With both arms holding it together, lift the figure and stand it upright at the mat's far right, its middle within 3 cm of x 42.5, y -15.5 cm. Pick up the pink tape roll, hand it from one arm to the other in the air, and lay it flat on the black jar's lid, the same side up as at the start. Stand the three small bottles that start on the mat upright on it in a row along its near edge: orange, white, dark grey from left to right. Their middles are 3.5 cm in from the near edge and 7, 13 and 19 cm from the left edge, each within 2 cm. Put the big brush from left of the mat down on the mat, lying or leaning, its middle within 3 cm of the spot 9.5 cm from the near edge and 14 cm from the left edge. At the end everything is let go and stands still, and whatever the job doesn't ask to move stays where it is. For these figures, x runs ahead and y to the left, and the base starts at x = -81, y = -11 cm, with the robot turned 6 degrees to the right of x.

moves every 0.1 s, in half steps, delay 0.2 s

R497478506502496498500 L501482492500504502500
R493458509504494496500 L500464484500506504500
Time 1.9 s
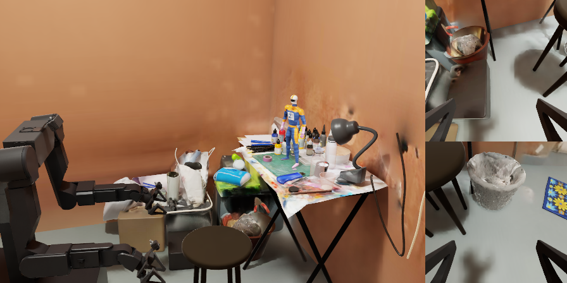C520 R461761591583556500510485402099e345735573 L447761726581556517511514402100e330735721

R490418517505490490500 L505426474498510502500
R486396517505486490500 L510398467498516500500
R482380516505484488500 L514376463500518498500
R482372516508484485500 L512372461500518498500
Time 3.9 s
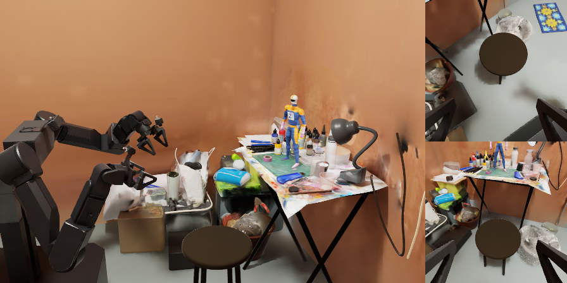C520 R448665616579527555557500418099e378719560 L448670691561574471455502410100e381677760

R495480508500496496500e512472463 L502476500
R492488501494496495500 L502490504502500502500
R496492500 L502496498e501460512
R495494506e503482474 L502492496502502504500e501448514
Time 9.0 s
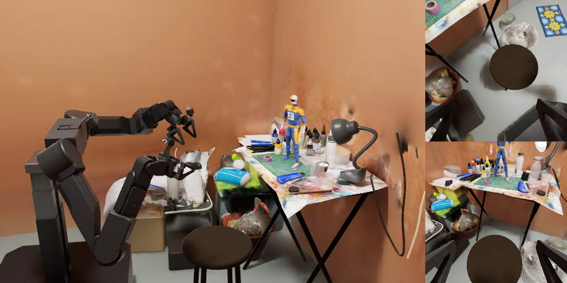C520 R482663630576526560562500421099e418712562 L481663701558576471455501411100e414658774

B521503503
B520504503
B520504503
B520503503
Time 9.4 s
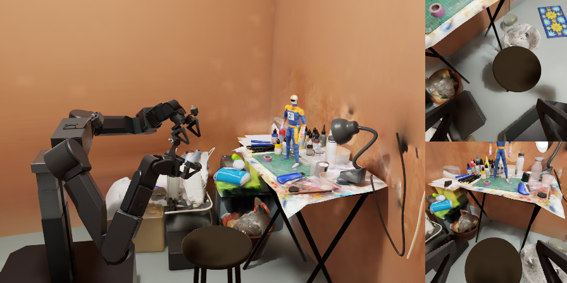C520 R487663632575526560562500422099e423712564 L486663703558576472455501411100e418658775

B521503503
B521503503
B521503502
B521503503
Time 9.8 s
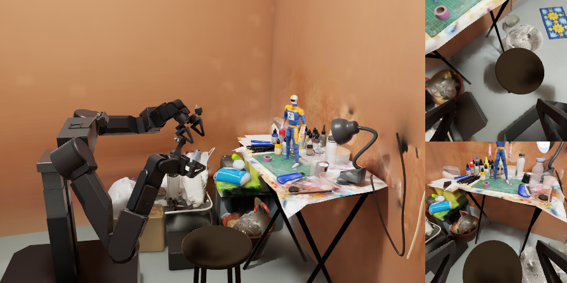C520 R492663634575526561563500422099e429712565 L490663705558576472456501410100e422658777

B521503503
B521503503
B521503503
B521503503
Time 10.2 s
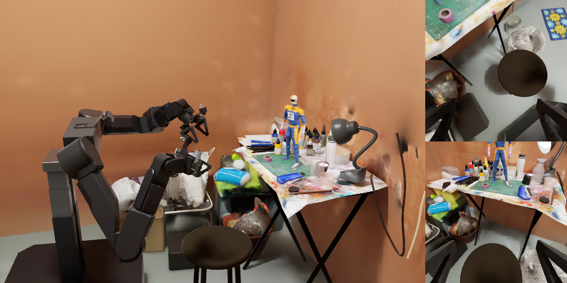C520 R497663637575526561563500423099e434712567 L495663707559576472456501410100e427658779

B521503503
B520503503
B520503503
B520503503
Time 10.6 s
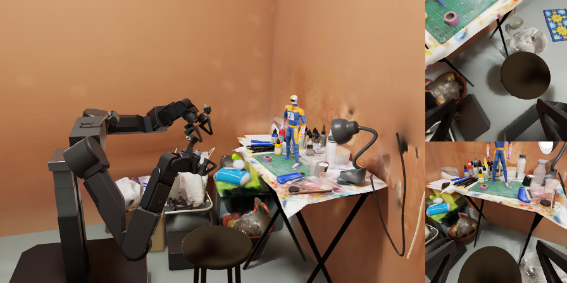C520 R503663639574526562564500423099e440712569 L500663710559576473457501410100e431658781

B521503502
B521503503
B521503503
B521503503
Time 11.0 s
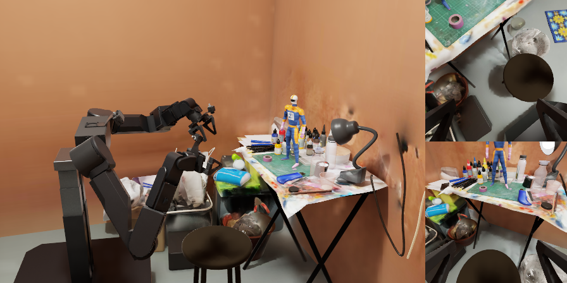C520 R507663641574526562564500423099e445712571 L504663712559576473457501410100e435658783

B521503503
B521503503
B521503503
B520503503
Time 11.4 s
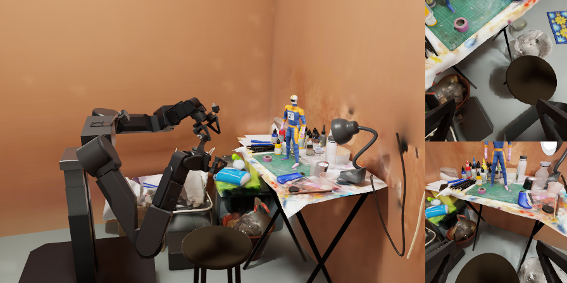C520 R513663643574526562565500424099e451712573 L509663714559576474458501409100e439658784

B520503503
B520504502
B521504502
B521503503
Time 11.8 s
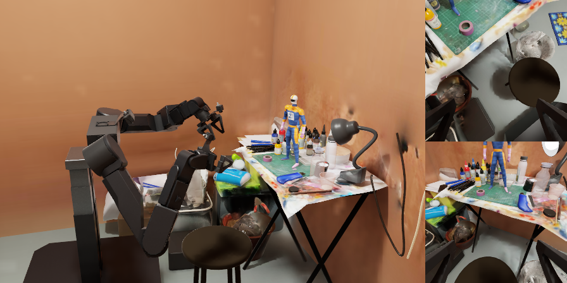C520 R517663646573526563565500424099e456712575 L514663716559576474459501409100e444658786

B521503503
B521503503
B521503503
B521503503
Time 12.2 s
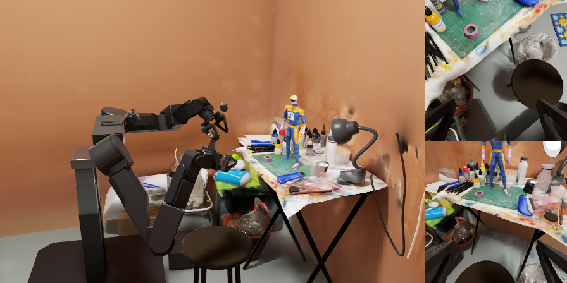C520 R522663648573526563566500424099e461712577 L518663719559576474459501409100e448658788

B521503503
B521503503
B521503503
B520503503
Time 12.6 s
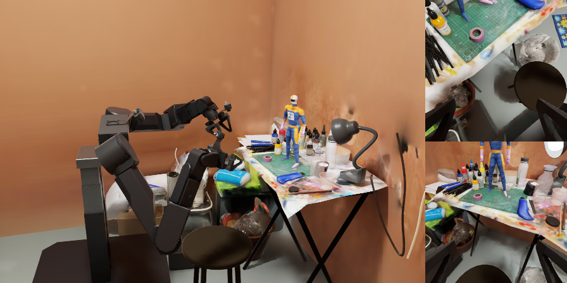C520 R527663650573526564566500425099e467712579 L523663721560576475460501409100e452658790

B520503503
B520503503
B521503503
B521503503
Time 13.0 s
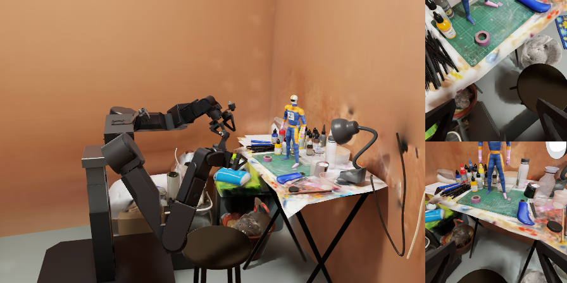C520 R532663653572526564566500425099e472712581 L527663723560576475460501408100e456658792

B521503503
B521503503
B521503502
B521503503
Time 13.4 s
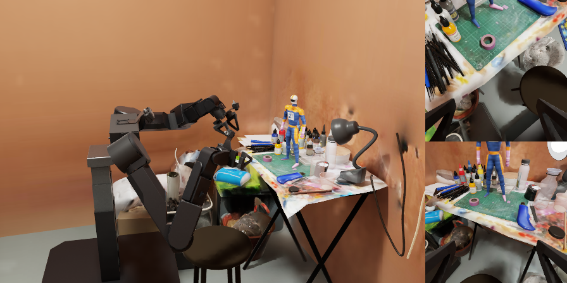C520 R537663655572526565567500426099e477712583 L532663726560576475461501408100e460658794

B521503503
B516503502
B511502501
B506502500
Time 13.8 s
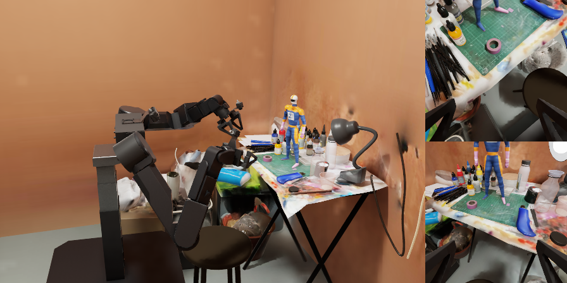C520 R542663657572526565567500426099e482712585 L536663728560576476461501408100e464658796

hold
hold
hold
R505502505502494498493 L505504497498494502500
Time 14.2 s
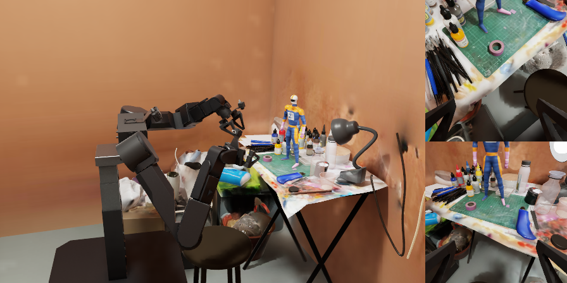C520 R543663658572526565567500426099e484712585 L537663729560576476461501408100e466658796

R510506512502486498493 L511508496497488505500
R521520515502478500482 L519514490498480510490e528464484
R531526517502472500486 L527516481498472510490e541450472
R538532512501474504474 L529510480502470511487
R541528511501474504482 L532512476500470510493
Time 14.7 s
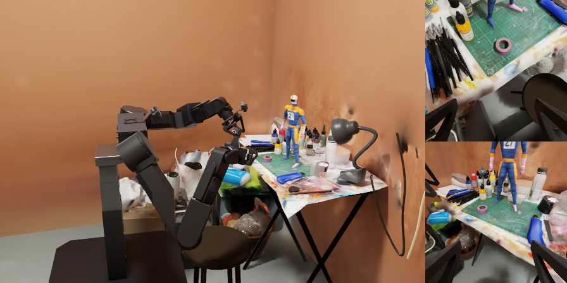C520 R543663664558521578580498441077e484711584 L540667729558580484478496403089e470656793

R533520509502482502491 L532518474499470514489
R528520504499490504500 L533514481497468512493e547444451
R514514503500494502500 L534510483498466510489e544436450
R511506498 L533506491504464511493
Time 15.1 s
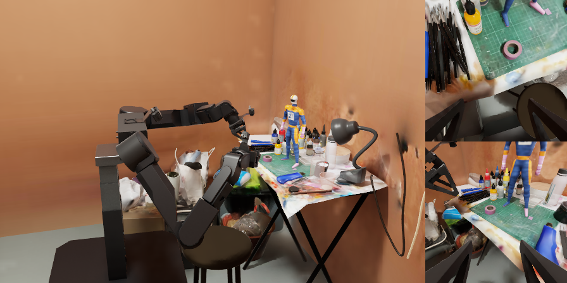C520 R548667666546520587589499454058e486709582 L546672725552585494503491400074e479648785

R505504497 L534512483499466512488
R504502499 L537516481499466512492
R504502499 L538512486499464512488e537456434
L539510488500464510493e535454432
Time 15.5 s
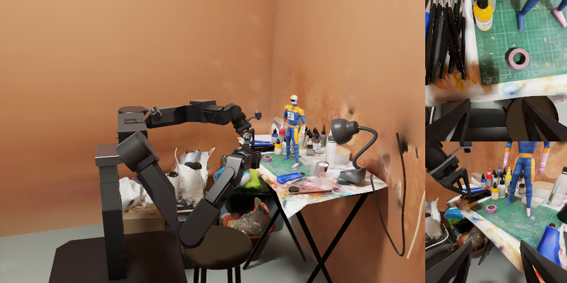C520 R549667667545520587589500454058e486709582 L552676723544590506529492405058e487640774

L539502490500464508489
L536512487497462512493
L534514487499464512488
R500466500 L531474488499472512492
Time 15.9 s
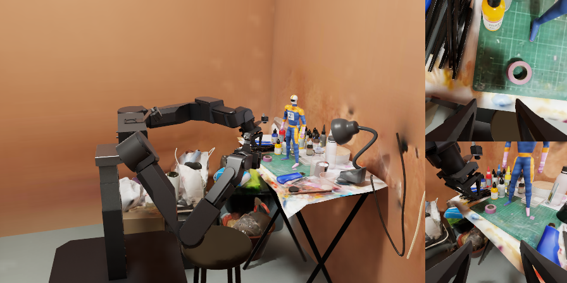C520 R549667666545520587589500454058e487708582 L558679720533593514553494415043e494634761

R500466500 L523466499499484504500
R498470502 L519460508504492493500
R496498499 L504488501
R496504499 L500498498
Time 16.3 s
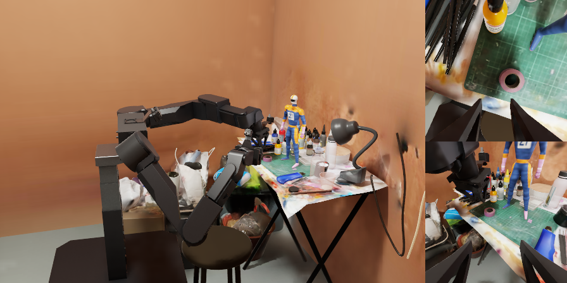C520 R550663666546520587589499454058e489706583 L562676719526595518563497422035e497630752

R496504499
R496504501
R496504501
R496504501
R496502501
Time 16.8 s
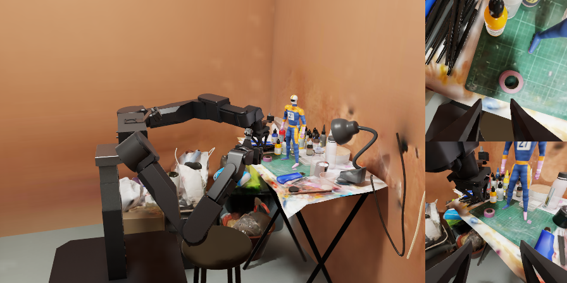C520 R550663666546520587588499453058e489706583 L562676719526595518563497422035e497629752

hold
hold
hold
hold
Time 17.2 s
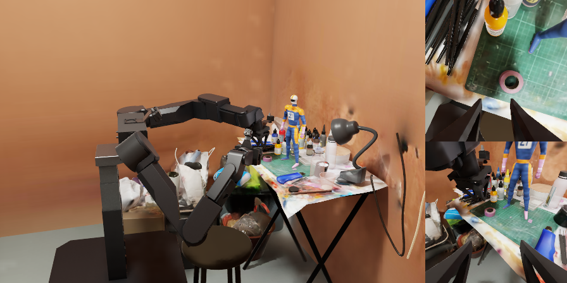C520 R550663666545520587589499454058e488707582 L562676719526595518563497422035e497629751

R500506500 L505510497500498502500
R500512500 L510518494499494506500
R498516500500498502500 L512524490499494506500
R500512500 L510522490
R504510499 L508520493501498504492
R504510499 L508518493499498504492e504490480
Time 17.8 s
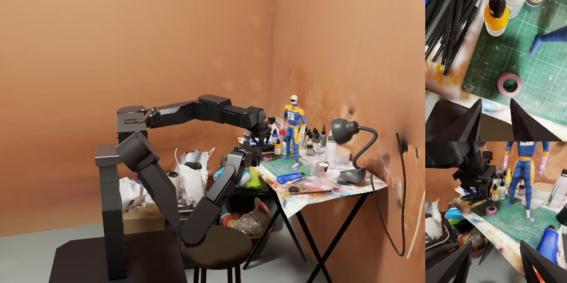C520 R549665667545520587589500455058e487707582 L564679718523596517566498425035e498630749

R502512498 L508516491501498504495e503486478
R502512498 L513500499506498499500
R505510497 L509502496
R505506497 L505506497
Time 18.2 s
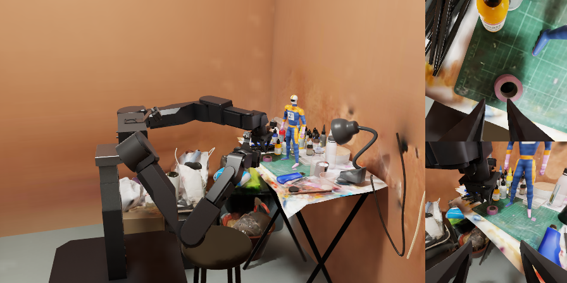C520 R548666667544520588589500455058e487708582 L565682717520597516568498427026e499630746

R507504497 L501504496
R507504497 L499504496
R507504497 L499504496
R507504497 L499504496
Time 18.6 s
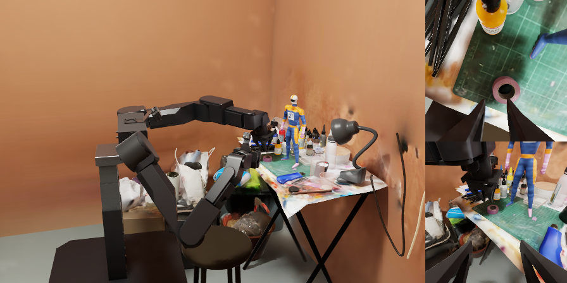C520 R548667667544520588589500455058e486708582 L566682718520597517569498428026e499630745

R507504497 L499504496
R504502499 L499504496
L499504496
hold
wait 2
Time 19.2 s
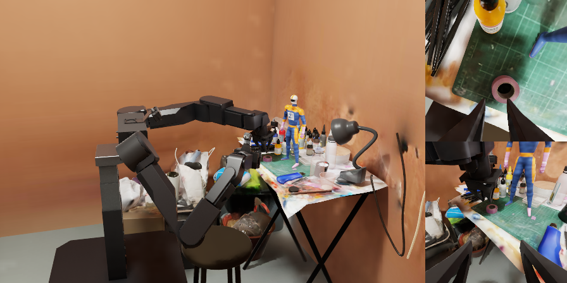C520 R549667667544520587589500455058e486708582 L566683717520597517568499427026e499631745

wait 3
L503512505
L507520508
L505520505500500500500
L507514508
L507506506e498492500
L505508503498500500500e498492500
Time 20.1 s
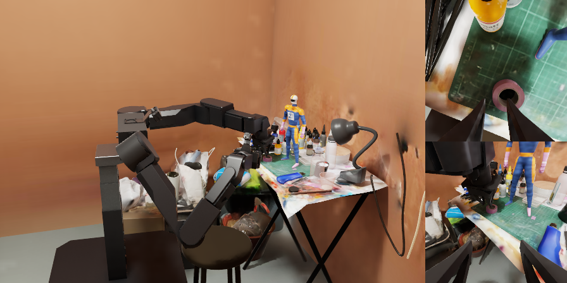C520 R549667667544520587589500455058e486708582 L566687718519596519567501426026e500633744

L509496508
L505498507
L503504505
L503508505
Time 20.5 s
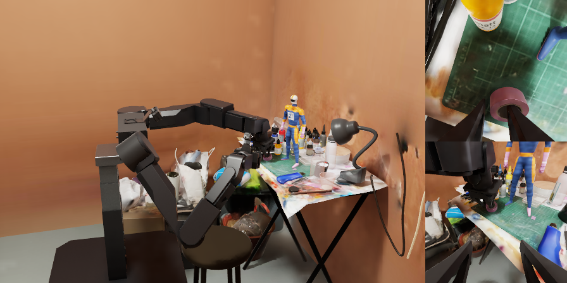C520 R549667667544520587589500455058e486708582 L567689718519596518567500425026e500634744

L501508504
L501502504
hold
hold
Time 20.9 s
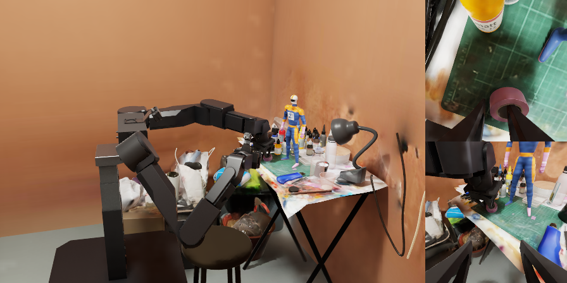C520 R549667667544520587589500455058e486708582 L567690718520596518567500425026e500634744

hold
L501502504
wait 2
L500500502500498500481
L500500502500500500481
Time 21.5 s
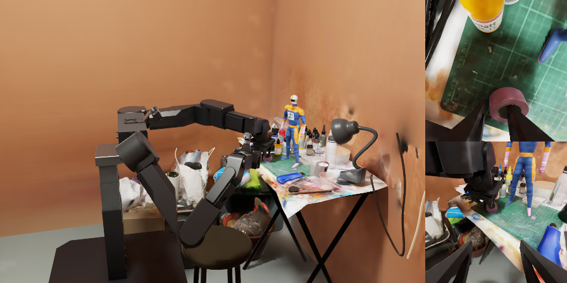C520 R549667667544520587589500455058e486708582 L567690718520596518567500426026e500634745

L500500500500500500489
L500500500500500500492
L500498498500500500494
L500498500500500500495
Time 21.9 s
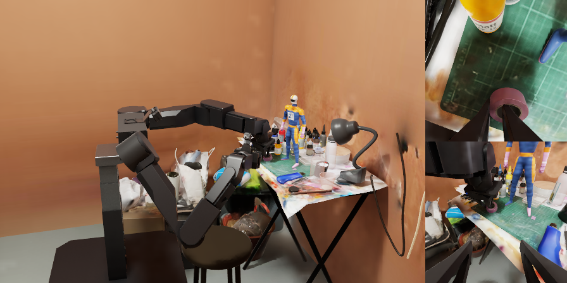C520 R549667667544520587589500455058e486708582 L567691718520596518567500426014e500635745

L500498500500500500495
L489482494
L478466487
L468444477500508498490
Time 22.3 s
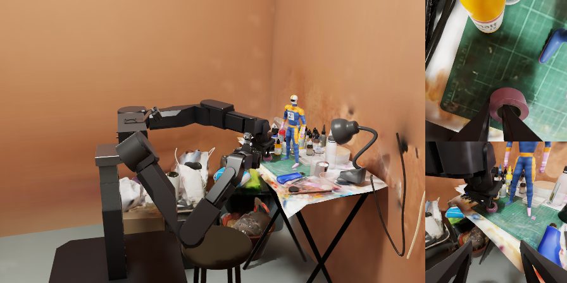C520 R549667667544520587589500455058e486708582 L567691718519597518568500427014e499633745

R500466500 L462394475501516496490
R500500500 L476448489503510497490
R497500503503498495500 L483464494506508491490
R496526501e486516497 L465494482502514498490e481460510
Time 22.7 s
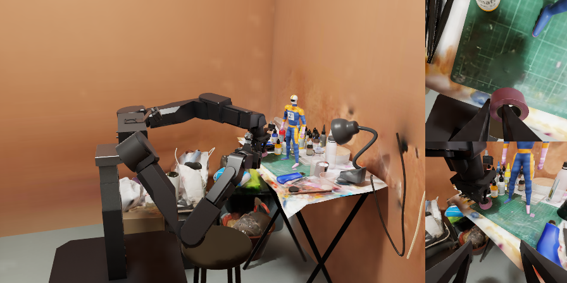C520 R550664666545521587589501454058e487708582 L561677713520597515563499423013e497625746

R494534499 L457468482507522497490
R498510502 L454436478503526497490
R498502502 L468452485503518497490
L471464483503524497490
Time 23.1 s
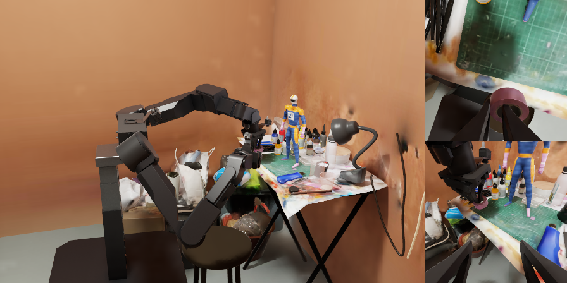C520 R549667666544520587589500455058e487708582 L553673709521597512555499416013e494615747

L464466476502534500490
L464458476504540499490e479472520
L478456479503538495490e483482521
L477486475497538503490
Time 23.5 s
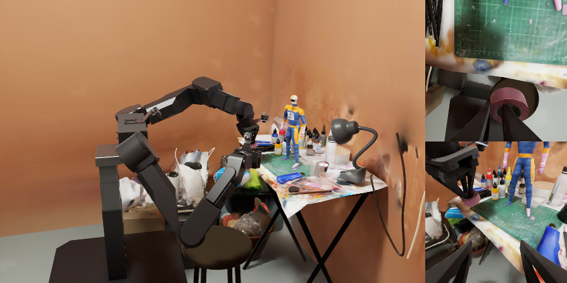C520 R549667666544520587589500455058e487708582 L549665704526596511536500407013e490609750

L486484479500540500490
L493478484503538497490
L496478489503536495490
L498486491503536497490
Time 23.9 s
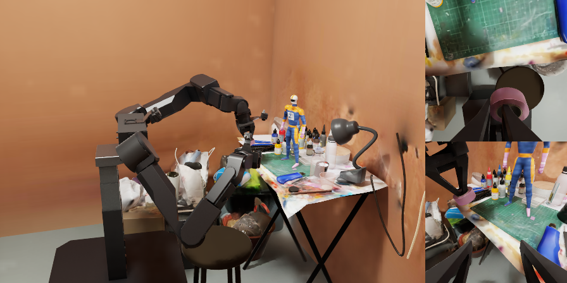C520 R549667666544520587589500455058e487708582 L546663698525597500508498400013e488607753

L500490492502536498490
L504490493502536498490
L508490493502536498490
L511494496503534497490
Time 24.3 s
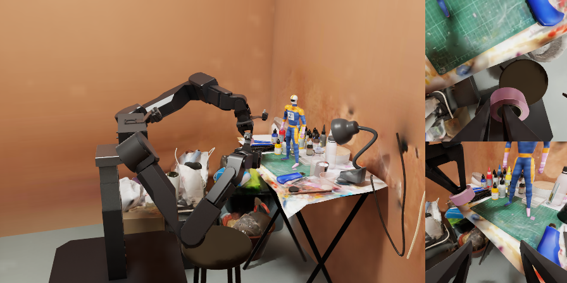C520 R549667666544520587589500455058e487708582 L545662693525597493478499402013e486606755

L518498500500530498490
L524506503500530500490
L530514502500532500490
R508508518 L543526507500530500490e512516492
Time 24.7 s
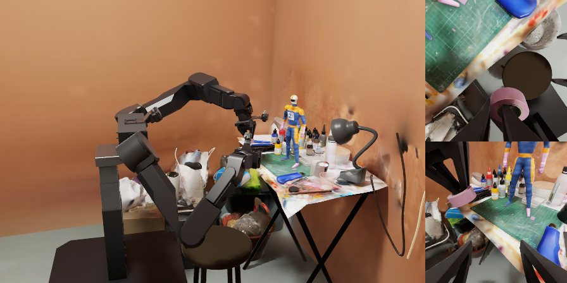C520 R549667666544520587589500455058e487708583 L547661690523596487452500413013e487607756

R519512535 L557534512500530498490e516522483
R513510534 L544526516502514500490
R517504534 L537526510502504500490
R521502533 L534524505502508498490
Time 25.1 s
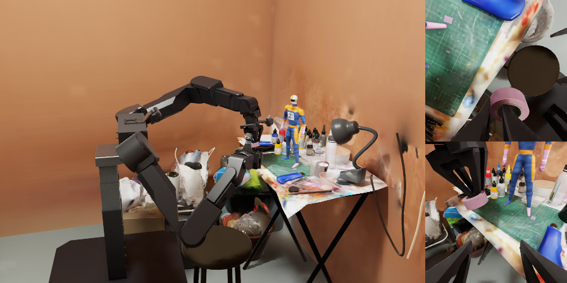C520 R551669670544521587589501455058e488709585 L556667692520596482435499424013e489611755

R522504540 L536528506500508498490
R517504534 L529528506502506500490
R515504526 L525518507502504500490e507500477
R512502519 L518510502e503490476
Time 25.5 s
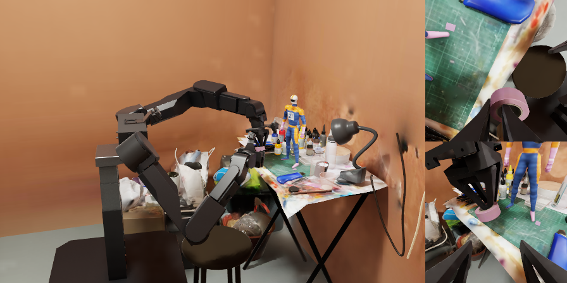C520 R554670676544521587589500454058e491709590 L561672693518596481430499429013e492615753

R510500519 L515506505504502499490
R511500517 L514496503
R510500519 L516500501501502496490
R510500519 L514506501502504498490
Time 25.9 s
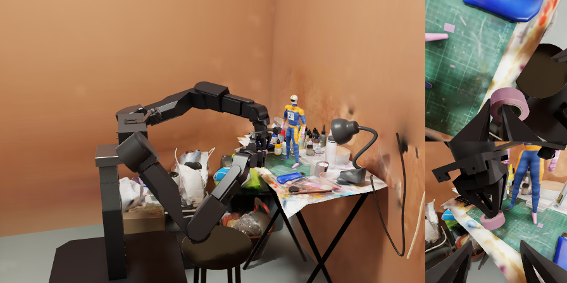C520 R555671679545521587589501454058e492709592 L564674694518596480428499430013e493616750

R510500521 L514510501502504500490
R509498516 L510510500
R504496509 L506504501e499490487
R503496505 Le498486489
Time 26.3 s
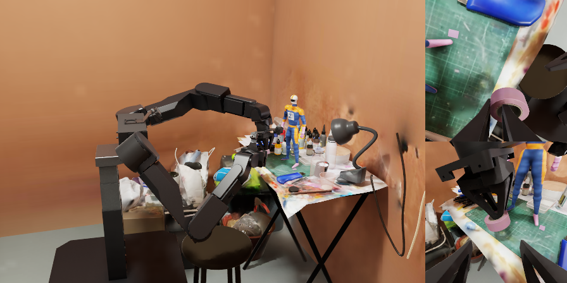C520 R557672681544521587589501454058e493709594 L566675694517596479427499432013e494617749

R503496505 L502494500
R503496505 L503488497
R503496505 L502490498
R503498505 L502492498
